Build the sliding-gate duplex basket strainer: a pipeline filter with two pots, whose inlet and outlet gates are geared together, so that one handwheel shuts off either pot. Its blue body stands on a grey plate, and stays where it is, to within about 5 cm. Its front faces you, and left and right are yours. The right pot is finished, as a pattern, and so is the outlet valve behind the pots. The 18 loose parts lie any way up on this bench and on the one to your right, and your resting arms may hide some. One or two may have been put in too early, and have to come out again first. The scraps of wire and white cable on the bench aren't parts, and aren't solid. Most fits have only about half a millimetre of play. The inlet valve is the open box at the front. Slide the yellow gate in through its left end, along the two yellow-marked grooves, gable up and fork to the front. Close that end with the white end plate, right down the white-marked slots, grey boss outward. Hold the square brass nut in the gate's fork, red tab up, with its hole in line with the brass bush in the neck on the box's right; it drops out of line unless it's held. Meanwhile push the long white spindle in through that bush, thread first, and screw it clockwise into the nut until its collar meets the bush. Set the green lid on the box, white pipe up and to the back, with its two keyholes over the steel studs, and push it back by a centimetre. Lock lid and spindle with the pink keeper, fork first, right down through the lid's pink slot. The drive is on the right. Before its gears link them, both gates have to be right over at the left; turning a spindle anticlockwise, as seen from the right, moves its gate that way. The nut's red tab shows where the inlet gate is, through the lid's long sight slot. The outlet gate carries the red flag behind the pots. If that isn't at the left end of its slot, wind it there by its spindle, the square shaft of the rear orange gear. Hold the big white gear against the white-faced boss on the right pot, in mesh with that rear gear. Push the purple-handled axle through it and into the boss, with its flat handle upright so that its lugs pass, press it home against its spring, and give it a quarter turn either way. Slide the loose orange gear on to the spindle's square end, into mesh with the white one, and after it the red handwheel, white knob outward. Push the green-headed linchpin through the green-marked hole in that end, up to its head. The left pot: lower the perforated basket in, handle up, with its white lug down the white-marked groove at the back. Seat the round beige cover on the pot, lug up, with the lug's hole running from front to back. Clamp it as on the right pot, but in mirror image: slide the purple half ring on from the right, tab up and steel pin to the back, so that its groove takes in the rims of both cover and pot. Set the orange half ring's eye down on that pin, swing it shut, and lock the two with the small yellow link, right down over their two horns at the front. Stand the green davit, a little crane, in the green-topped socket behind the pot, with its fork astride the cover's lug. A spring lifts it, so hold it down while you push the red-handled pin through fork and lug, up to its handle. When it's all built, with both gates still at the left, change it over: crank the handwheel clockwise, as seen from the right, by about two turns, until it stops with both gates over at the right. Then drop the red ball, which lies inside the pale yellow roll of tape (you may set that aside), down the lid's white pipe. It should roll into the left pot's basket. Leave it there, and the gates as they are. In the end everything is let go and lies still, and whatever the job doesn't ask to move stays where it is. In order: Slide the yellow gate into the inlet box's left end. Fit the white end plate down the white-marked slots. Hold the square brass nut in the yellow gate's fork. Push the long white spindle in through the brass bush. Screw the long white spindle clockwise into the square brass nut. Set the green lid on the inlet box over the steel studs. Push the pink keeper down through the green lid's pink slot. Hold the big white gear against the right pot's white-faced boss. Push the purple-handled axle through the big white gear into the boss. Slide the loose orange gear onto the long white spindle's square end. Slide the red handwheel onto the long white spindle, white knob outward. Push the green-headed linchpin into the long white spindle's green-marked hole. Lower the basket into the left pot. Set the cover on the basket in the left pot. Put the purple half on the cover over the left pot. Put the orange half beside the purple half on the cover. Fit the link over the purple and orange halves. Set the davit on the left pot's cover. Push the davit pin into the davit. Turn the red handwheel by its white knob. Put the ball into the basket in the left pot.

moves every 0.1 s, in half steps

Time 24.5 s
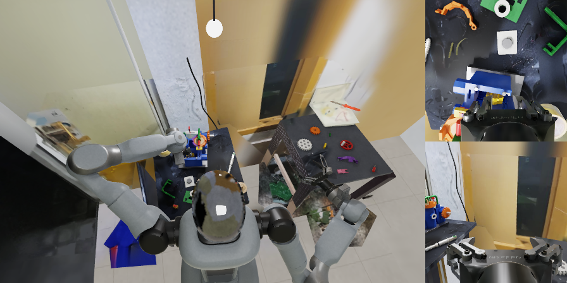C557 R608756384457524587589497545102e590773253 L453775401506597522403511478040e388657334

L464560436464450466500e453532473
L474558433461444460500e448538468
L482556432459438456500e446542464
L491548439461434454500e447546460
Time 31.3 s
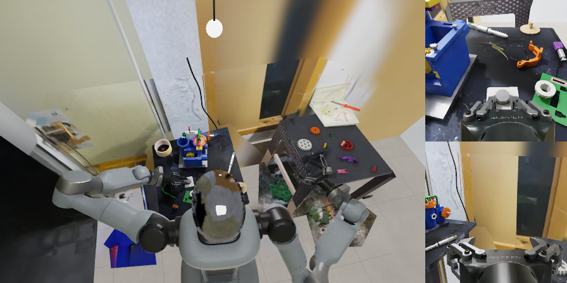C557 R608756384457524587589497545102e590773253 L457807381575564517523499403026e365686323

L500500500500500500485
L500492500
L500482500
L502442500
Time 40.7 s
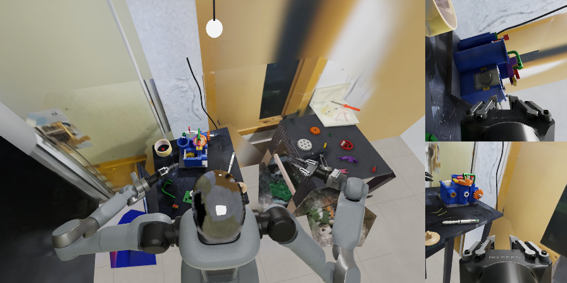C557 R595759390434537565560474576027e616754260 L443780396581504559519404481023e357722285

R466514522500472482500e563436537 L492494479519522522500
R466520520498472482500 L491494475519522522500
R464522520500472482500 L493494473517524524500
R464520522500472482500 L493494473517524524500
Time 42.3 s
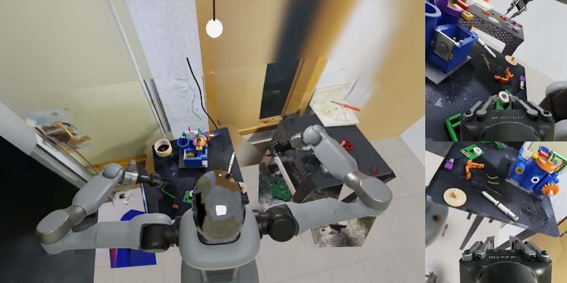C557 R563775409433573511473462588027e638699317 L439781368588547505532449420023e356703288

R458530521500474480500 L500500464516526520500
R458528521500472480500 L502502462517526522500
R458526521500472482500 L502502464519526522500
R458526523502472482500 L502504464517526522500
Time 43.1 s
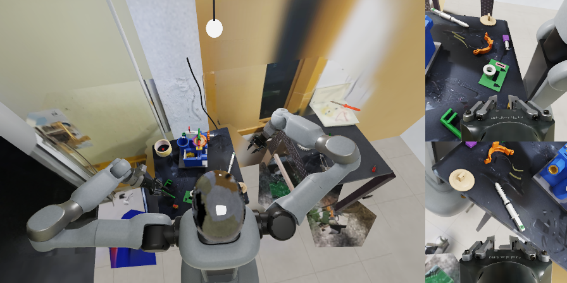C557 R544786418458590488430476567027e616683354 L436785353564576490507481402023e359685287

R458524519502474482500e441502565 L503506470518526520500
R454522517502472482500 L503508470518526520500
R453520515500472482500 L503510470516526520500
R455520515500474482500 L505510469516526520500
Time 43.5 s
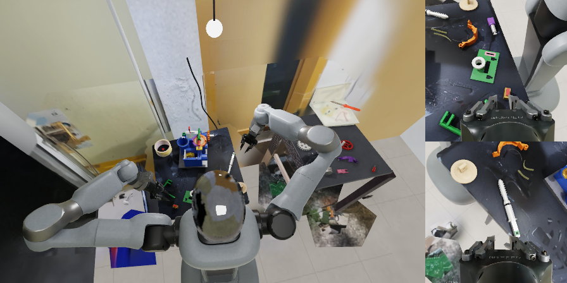C557 R535791421473595482415486551027e603682366 L435787348549587490491494401023e362677286

R475514511501484490500 L506504483510516513500
R477510507501486490500e469514526 L506502485507514511500
R479512510501484488500e465516526 L500508486510518513500
R464510506501482492500 L504508483509518511500
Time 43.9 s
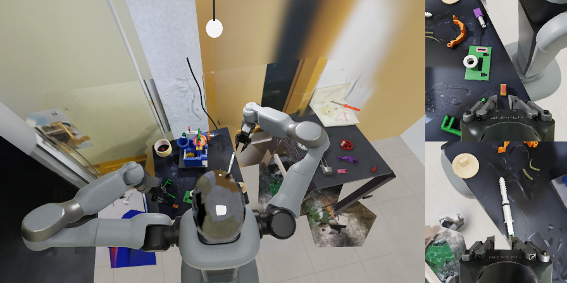C557 R529793422483596480409492541027e594684373 L435789345539592491479499402023e363674286

R483508506501490494500 L505504489505510507500
R490506503499492494500 L503500494
R488506503499492494500
R486506504501492494500
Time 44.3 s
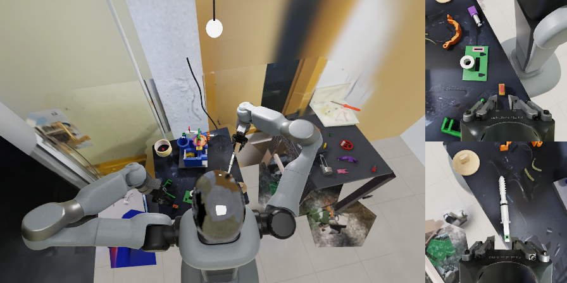C557 R527794423487597479407496536027e589684375 L436789344537593491477500403023e363674287

R488504503501492494500
R490504501500494496500
R488504501500494496500
R490506503500494496500
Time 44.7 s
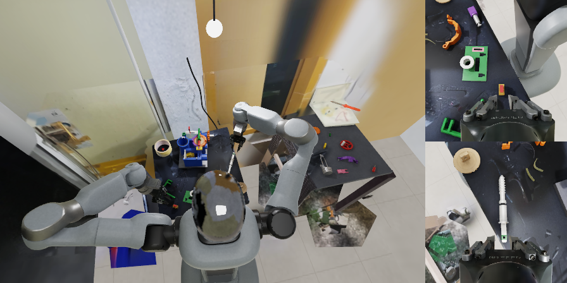C557 R524795423492597479405499531027e584684377 L436789344537593491477500403023e363674287

R492504503500494496500
hold
hold
hold
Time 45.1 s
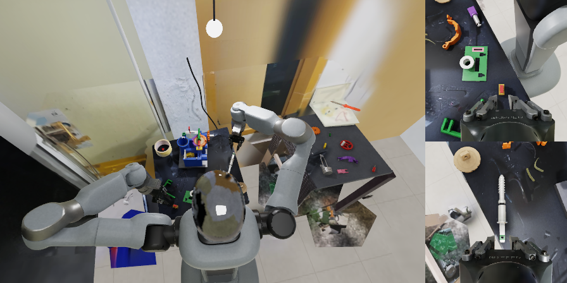C557 R524795424494597479404500529027e582684378 L436789344537593491477500403023e363674287

hold
L510528497500500498500
L520554496500498496500
L525554491
L519542494
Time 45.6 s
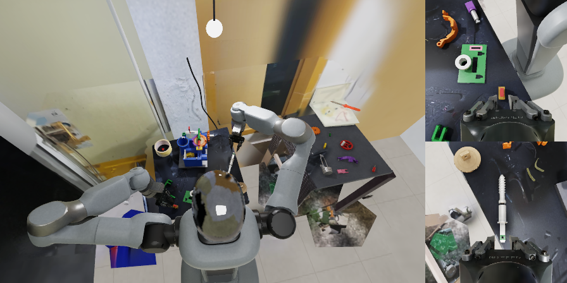C557 R524795424494597478404501529027e582685378 L438797343538592491477500403023e360681290

L514526498
L510516499
L504508502
L502504500
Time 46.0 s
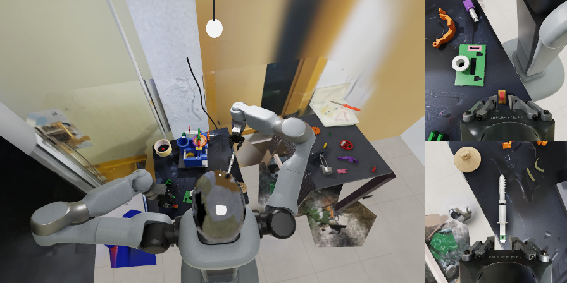C557 R524795424494597478404501529027e582685378 L441801343539592491477500403023e359687292

L500502502500500500477
L500502502500500500477
L500500502500500500488
L498500500500500500493
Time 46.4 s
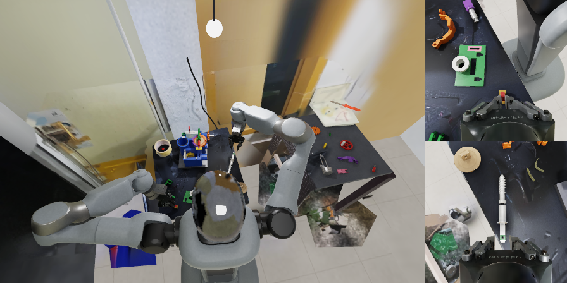C557 R524795424494597478404501529027e582685378 L441802343539592491477501403008e358688292

L498500500500500500493
L498500502500500500493
L498492502
L498482502
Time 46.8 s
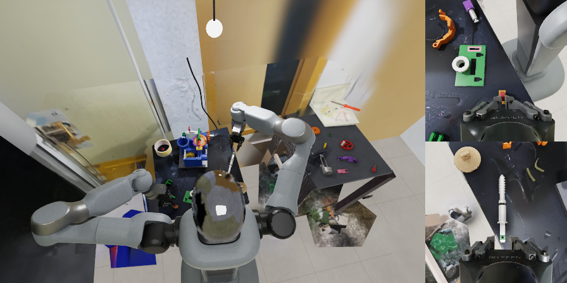C557 R524795424494597478404501529027e582685378 L441801343539592491477501403008e359686291

L498446502
L500414500
L498442502
L498484500
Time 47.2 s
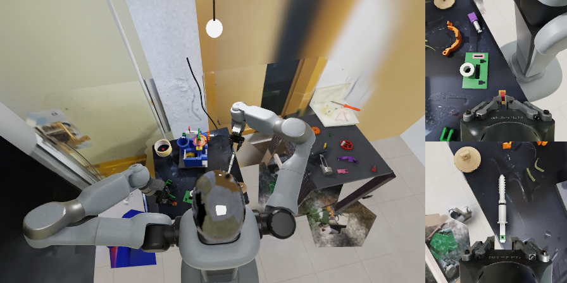C557 R524795424494597478404501529027e582685378 L441789343539592491477501403008e362676288

hold
hold
hold
L503492510500490500493
L506486519498480500493
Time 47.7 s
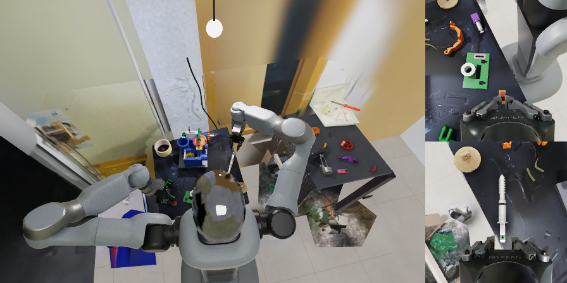C557 R524795424494597478404501529027e582685378 L441788344539592492482500402008e362676288

L508478533500470500493
L511472547502464500493
L512470553502462502493
L515468557502462500493
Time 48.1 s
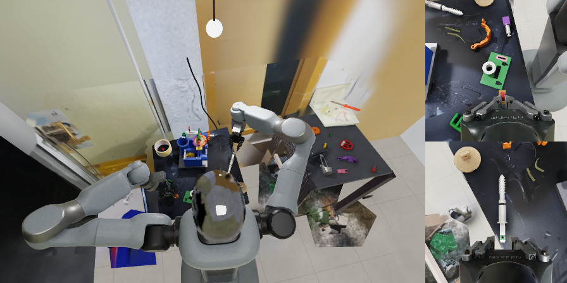C557 R524795424494597478404501529027e582685378 L444783353539592503509500400008e362677287

L517468560500462500493e505486524
L517468564500462500493e512470535
L512470567502464502493
L514472567502464502493
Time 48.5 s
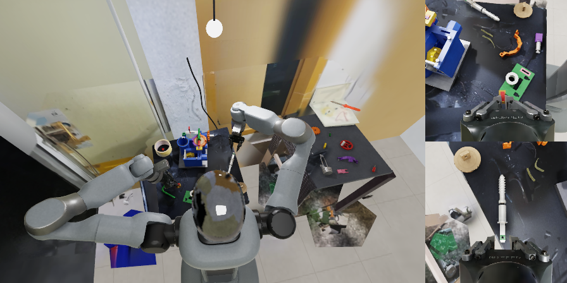C557 R524795424494597478404501529027e582685378 L447776366537592514537499407008e363673293

L509482543500478502493e528446533
L507484543500480502493e532440535
L513480559500468500493
L505484546502478502493
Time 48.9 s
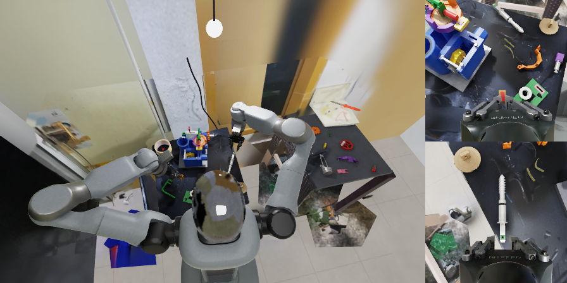C557 R524795424494597478404501529027e582685378 L450772376534592521554499416008e370663301

L507484545502480502493e544440533
L515480559500468500493e566420545
L504486548500478504493
L505488546500478502493
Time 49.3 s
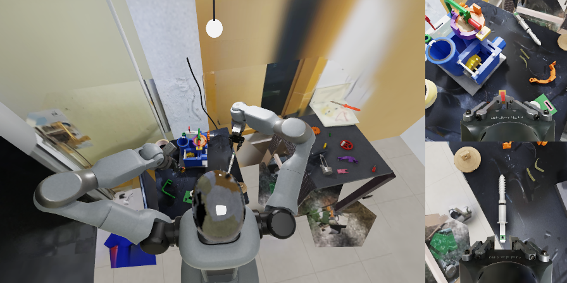C557 R524795424494597478404501529027e582685378 L452769384530592526566500425008e378653307

L513484559500466500493e575436542
L516482569502464502493e600422545
L508488566500462504493
L511494559500462502493
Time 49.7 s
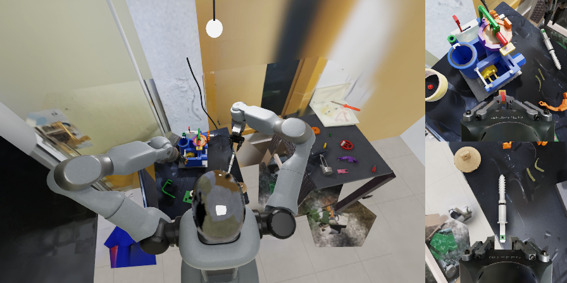C557 R524795424494597478404501529027e582685378 L455767397521592533586499449008e396640317

L513494559502464502493e583462541
L512500551502464502493e583468539
L505504546500464502493
L505504526500478500493
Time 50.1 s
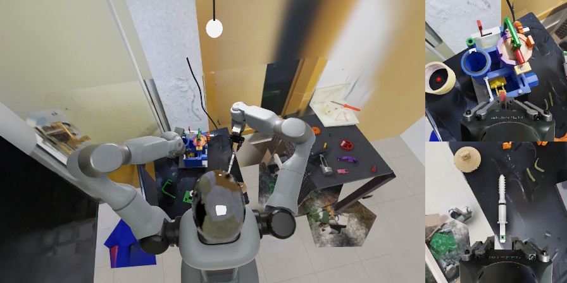C557 R524795424494597478404501529027e582685378 L458767406511592537596499472008e407637325

L505506522502482502493
L504512518500476500493
L506512517500478500493e303688575
L511504511499486494493e361648548
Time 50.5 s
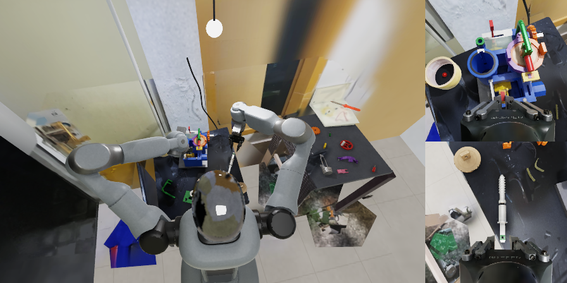C557 R524795424494597478404501529027e582685378 L457769409504592538599501487008e391654334

L513502509499488494493e425612535
L505506507502486498493
L506514503500484498493
L506512503500484500493e478586535
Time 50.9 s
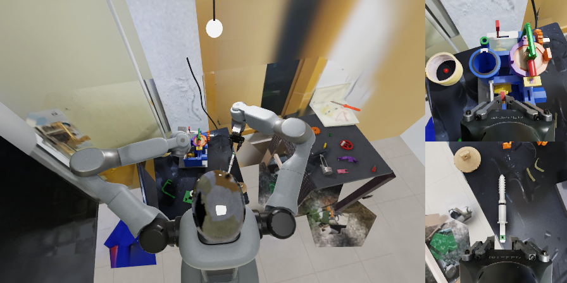C557 R524795424494597478404501529027e582685378 L458771410500592539600501497008e381673340

L508514503500486498493
L504506504500494498493
Le496514502
Le496512500
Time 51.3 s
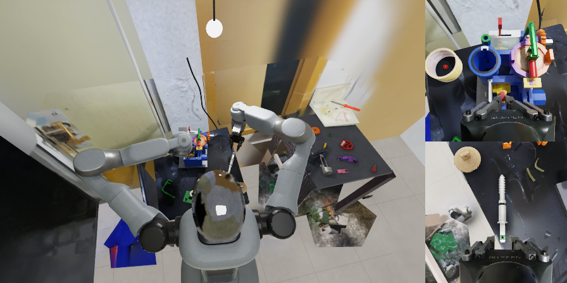C557 R524795424494597478404501529027e582685378 L458772410499592539600500502008e380679343

hold
hold
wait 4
L500502500498498496493
L502504500493498491493
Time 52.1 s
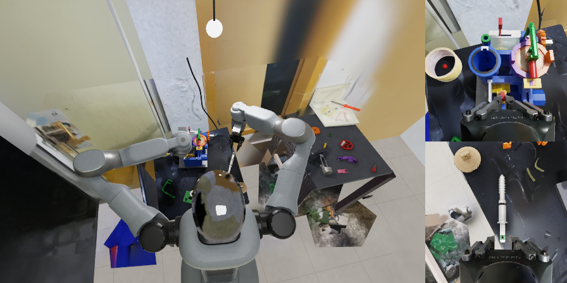C557 R524795424494597478404501529027e582685378 L458773410501593538600498502008e379682343

L500508500495500494493e482550502
L502512502
L504512500
L504512498
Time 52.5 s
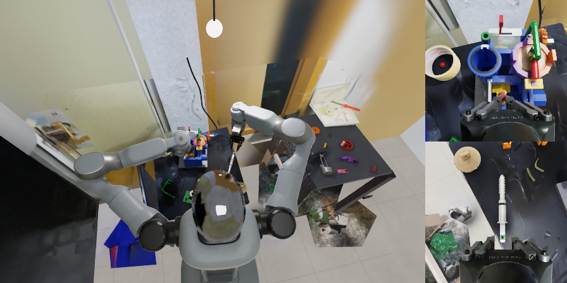C557 R524795424494597478404501529027e582685378 L458774411502593537600497502008e377688343

L502514498
L502514498
L502516496
L502516498
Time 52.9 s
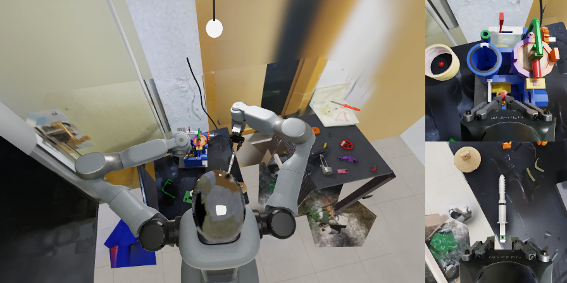C557 R524795424494597478404501529027e582685378 L458777411502593537600497502008e377689344

L504514496
L504514498
L502516498
L502516496
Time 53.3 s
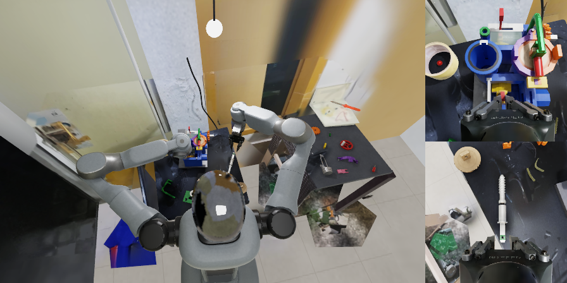C557 R524795424494597478404501529027e582685378 L458780411502593537600497502008e377690344

L502514496e498518502
L502516498e498520502
L502512498
L502508498
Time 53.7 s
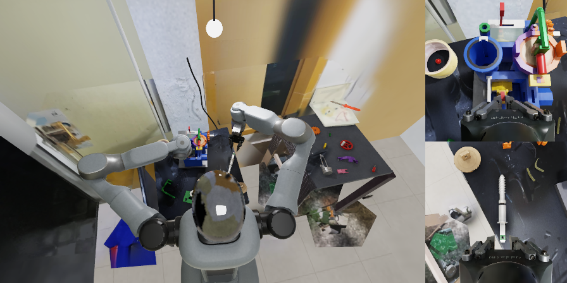C557 R524795424494597478404501529027e582685378 L458782411502593536600497502008e377692345

L502506500
L502508498
L502508498
L502506498
